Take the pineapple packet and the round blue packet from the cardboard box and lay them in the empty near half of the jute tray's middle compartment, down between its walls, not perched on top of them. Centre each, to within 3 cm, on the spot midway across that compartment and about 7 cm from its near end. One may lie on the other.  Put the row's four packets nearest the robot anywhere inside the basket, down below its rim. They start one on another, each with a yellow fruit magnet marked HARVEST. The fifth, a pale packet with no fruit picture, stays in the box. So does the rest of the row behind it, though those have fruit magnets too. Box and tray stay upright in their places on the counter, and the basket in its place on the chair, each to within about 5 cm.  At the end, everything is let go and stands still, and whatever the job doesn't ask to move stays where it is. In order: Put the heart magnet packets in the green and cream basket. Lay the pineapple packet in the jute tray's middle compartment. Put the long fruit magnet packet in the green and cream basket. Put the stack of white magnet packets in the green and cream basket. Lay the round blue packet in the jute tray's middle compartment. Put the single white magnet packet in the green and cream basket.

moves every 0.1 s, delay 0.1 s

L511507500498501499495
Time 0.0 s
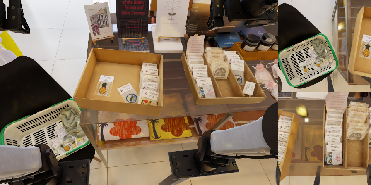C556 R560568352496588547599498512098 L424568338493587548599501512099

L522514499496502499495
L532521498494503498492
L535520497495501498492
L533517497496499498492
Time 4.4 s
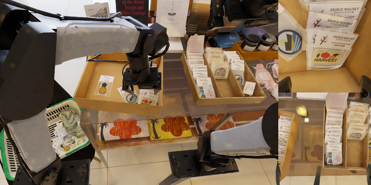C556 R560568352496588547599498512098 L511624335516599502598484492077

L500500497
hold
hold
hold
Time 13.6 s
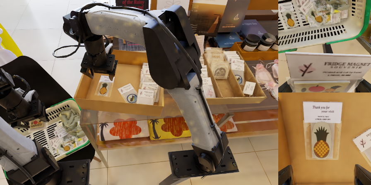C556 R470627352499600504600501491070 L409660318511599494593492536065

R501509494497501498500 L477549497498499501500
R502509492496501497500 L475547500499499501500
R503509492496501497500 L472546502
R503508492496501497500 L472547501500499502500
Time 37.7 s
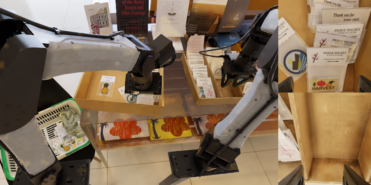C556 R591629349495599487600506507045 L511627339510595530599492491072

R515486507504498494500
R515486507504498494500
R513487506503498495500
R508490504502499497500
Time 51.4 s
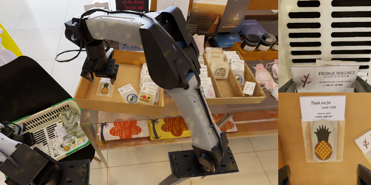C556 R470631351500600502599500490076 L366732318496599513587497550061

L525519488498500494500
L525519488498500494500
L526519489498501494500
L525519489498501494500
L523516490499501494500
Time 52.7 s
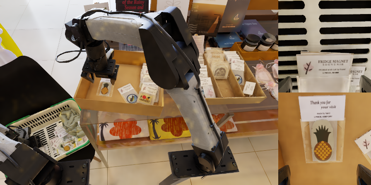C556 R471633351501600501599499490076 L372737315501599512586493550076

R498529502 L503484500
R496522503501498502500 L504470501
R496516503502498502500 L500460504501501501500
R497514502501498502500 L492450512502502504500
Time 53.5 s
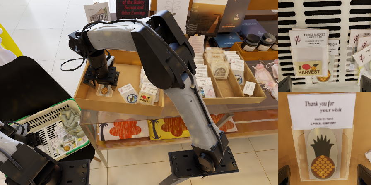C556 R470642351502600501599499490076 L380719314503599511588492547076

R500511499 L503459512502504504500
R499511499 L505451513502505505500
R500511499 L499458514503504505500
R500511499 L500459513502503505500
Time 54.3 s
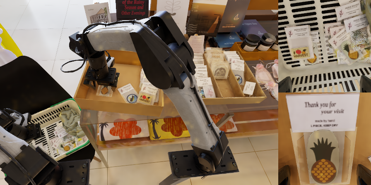C556 R470643351501600501600499490076 L387698318501599513592494538076

R500509499 L511460506500503501500
R500509499 L518454503499503500500
R500509499 L512461504
R500509499 L512461504499502501500
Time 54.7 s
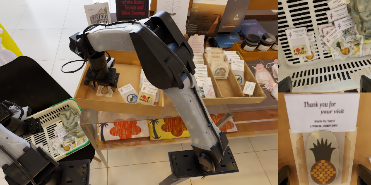C556 R470644351501600501600499490076 L391686320499599515594496534076

R500507499 L516461502498502500500
R499504500 L521457500497503500500
R500505499 L515462501498502500500
R500504499 L513467499497502500500
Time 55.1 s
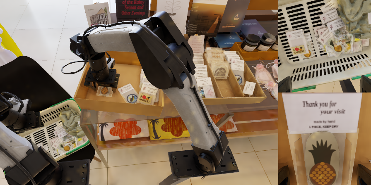C556 R470644351501600501600499491076 L395674323498599517596497529076

R501504499 L513473495496501499500
R501504499 L514475495496501499500
R501504499 L512476495497501500500
R501504498 L509479496
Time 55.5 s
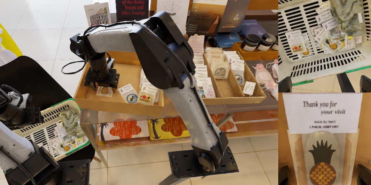C556 R470644351501600501600499491076 L398668323499599516596496527076

R501504498 L507482495
R501504498 L506484496
R501504498 L505485496
R501504498 L505485497498500501500
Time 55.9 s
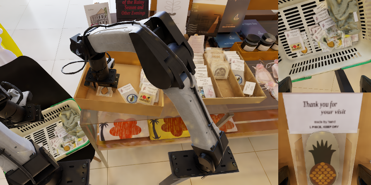C556 R470644351501600501600499492076 L400665323500599516596496526076

R501504498 L505485497
R501504498 L504487497
R501504498 L502489497
R501504498 L501492496
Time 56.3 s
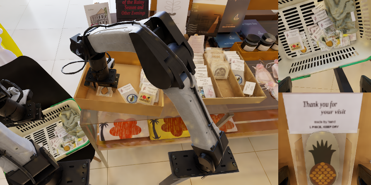C556 R470644351501600501600499492076 L401663323501599516597495526076

R501504498 L501492497
R501504498 L500492497
R501504498 L500492498
R501504498 L499493498
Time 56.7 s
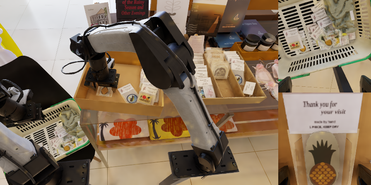C556 R470644351501600501600499492076 L401661323500599515596496526076

R501504498 L499497498
R501504498 L500499498
R501504498 L499500499
R501504498
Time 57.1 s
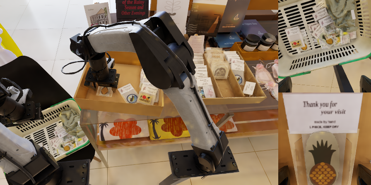C556 R470644351501600501600499492076 L401661322500599514596497527076

R501504498
R501504498
R501504498
R501504498500500500495
R501504498500500500495
R501504499500500500492
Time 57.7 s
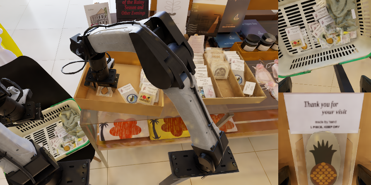C556 R470645351500600501600500492072 L401661322499599514596497527076

R502504499500500499493
R503504499500500499495
R503504499
R503504499
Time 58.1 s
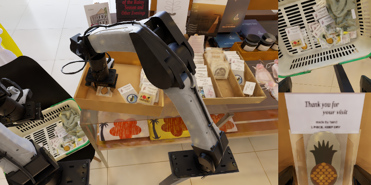C556 R470645351500600501600500492065 L401661322499599514596497527076

R502504498
R503504498
R503504499499500499495
R503504499499500499495
R502504498499500499492
R502504498499500499492
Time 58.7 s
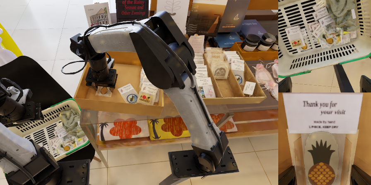C556 R470645351500600502600500492061 L401661322499599514596497527076

R502504498499500499492
R502504498499500499495
R502504498499500499495
R501504498499500499506
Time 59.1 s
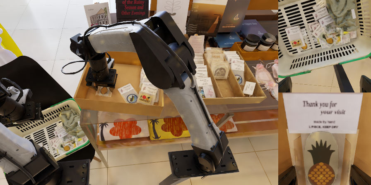C556 R470645351500600502600500492060 L401661322499599514596497527076

R501504499
R501504499
R501504499
R501504499
R501504499
R501504499
R501504499
R501504499
R501504499
R501504499
R501504499
R501504499
R501499499 L502485501500501501500
R501494499 L504470502
R501492499 L505464502
R503479498 L518454502499504500500
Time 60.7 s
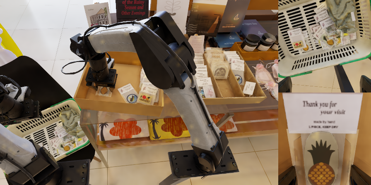C556 R470645351500600502600500492060 L400656324497599516597499526076

R505467498 L533452498496505498500
R507447498 L544446497495507497500
R508428499 L545443496494506498500
R513417501 L546448494494505498500
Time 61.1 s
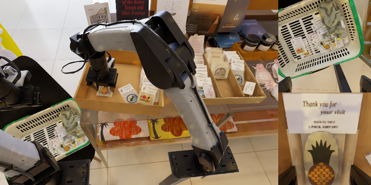C556 R471640350503600500600497492060 L409635331496597522599500516076

R514429500 L534470488492502497500
R523429497 L535474487492501497500
R533443496500499501500 L534480488493501497500
R541450496 L538476494496502498500
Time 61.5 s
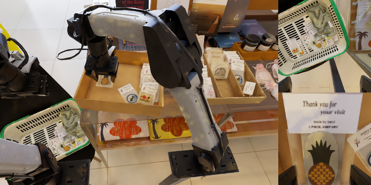C556 R474628351502600500600498492060 L419626332499598521599499511076

R549459495500498502500 L539477497499502499500
R552468494499497501500 L538482497499501499500
R550475493499496502500 L539487497499500498500
R546478495500496503500 L538490498500500498500
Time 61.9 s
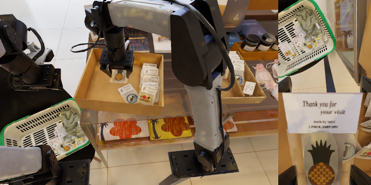C556 R489622350504600498600496493060 L433619333502597522600497503076

R542478497501496505500 L538492500501499498500
R539477499502495506500 L537494502502499498500
R538477500502495506500 L537496504504499498500
R538478500502495506500 L537497505505498498500
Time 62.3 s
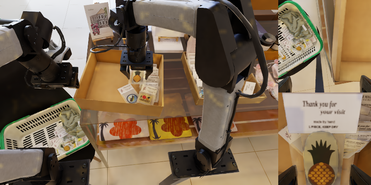C556 R507621349506600494600494496060 L449617334508597523600493497076

R538480499502495506500 L537497507506498498500
R539481498502495506500 L537499510507498498500
R539481498502495506500 L537500511507498498500
R539481499503495506500 L537502512507498498500
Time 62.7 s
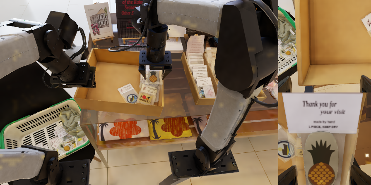C556 R520621349506600492600494497060 L461616335511596526599490493076

R538481499503494506500 L537503513507498498500
R538482498503494505500 L537505515506498498500
R538483498503494505500 L538506516506498498500
R539483497502494505500 L539504517507499498500
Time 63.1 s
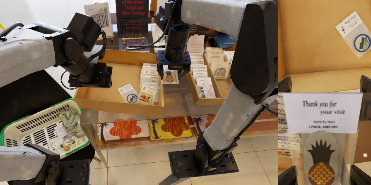C556 R536620349505599491600495500060 L475616336516594531599487489076

R540484497502494504500 L541501519508499497500
R540484497502494504500 L542498520509499497500
R540486496502493504500 L543498521509499497500
R540487496502493503500 L543499520509499497500
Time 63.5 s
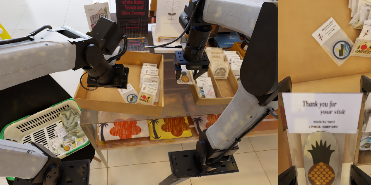C556 R550620349503599489600497502060 L489617338520592534598485484076

R540488496502494503500 L543502519509499497500
R539489497503494502500 L543505519509499497500
R535490498503494502500 L539510517508498497500
R532492500503494501500 L536513517508498497500
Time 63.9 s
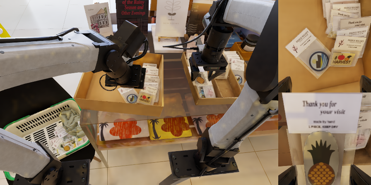C556 R564621348501599488600500504060 L502619340523590538597483480076

R531493502504495501500 L531517515507497498500
R532496504503496500500 L528519514506497498500
R533498505503496500500 L525522512506497499500
R533500506502496500500 L523524511505497499500
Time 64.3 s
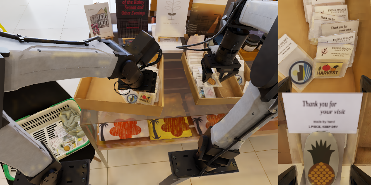C556 R574622348499599488600501506060 L510625342525589540596483479076

R534499507503497499500 L516518510505497499500
R535498509504497499500 L509512509504497500500
R525493511505497498500 L503507508504497500500
R524491513505497498500 L501507506503497501500
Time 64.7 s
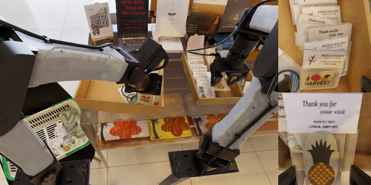C556 R582626347498599486600503506060 L514628343526587541596481480076

R523490513505498498500 L500508505503498501500
R525491512505499498500 L500508504502498502500
R520491510504500498500 L499508503
R517489510504499498500 L498508501
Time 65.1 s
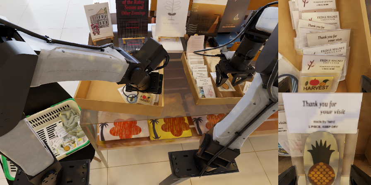C556 R587627348498599487600503508060 L514628344525586544596481480076

R515488511505499497500 L498505500
R517489511505499497500 L498502499
R517489510504500498500 L498502499
R517489510504500498500 L498503498
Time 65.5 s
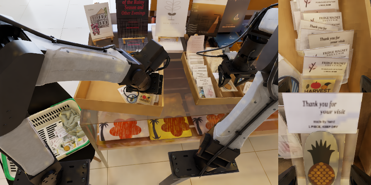C556 R591628348498599487600503509060 L514629345524586544597483481076

R516489510504500498500 L498502498
R515488509504500498500 L499501499
R512488509504500498500 L500500499
R510487509504500497500
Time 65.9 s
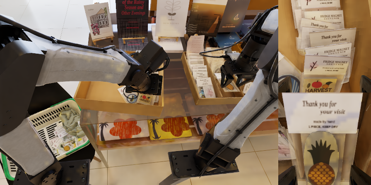C556 R593629349498599487600503509060 L514630344524587544597483481076

R508486509504500497500
R508486509504500498500
R507486509504500498500
R507486509504501498500
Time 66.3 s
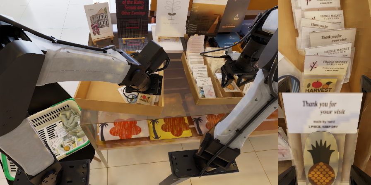C556 R594629349499599488600502509060 L514630344524587544597483481076

R505488506503501498500
R502493501
R500496498
R500496497
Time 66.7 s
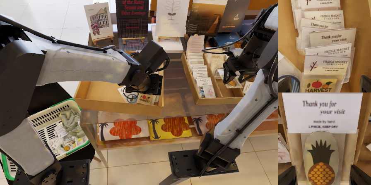C556 R595627351500600491600501509060 L514630344524587544597483481076

R499496497
R499496498
R499496498
R499496499
R499497500
R500497500
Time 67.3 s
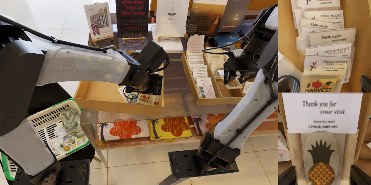C556 R595627351500599490600501509060 L514630344524587544597483481076

R500497501
R500498501
hold
hold
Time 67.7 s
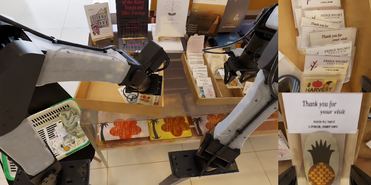C556 R595626351500600491600501509060 L514630344523587544597483481076

hold
R500510499 L505510504
R501520498 L510520508
R501527498 L510523508
R501533498 L510519508502500497500
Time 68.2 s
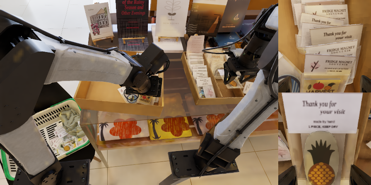C556 R595628350500600490600501509060 L514636344520589541597486482076

R502532500 L509508507504500495500
R503532501 L507506506504500495500
R503530501 L504509503503500497500
R502529500 L503511502
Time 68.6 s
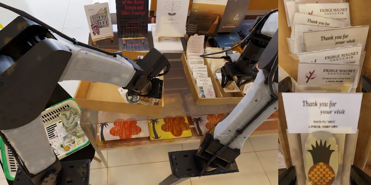C556 R595632350501600492600500509060 L515637345523587543597484481076

R501526499 L502509502
R501524498 L501506502
R500522497497500502500 L501504502
R500521497497500502500 L501504501
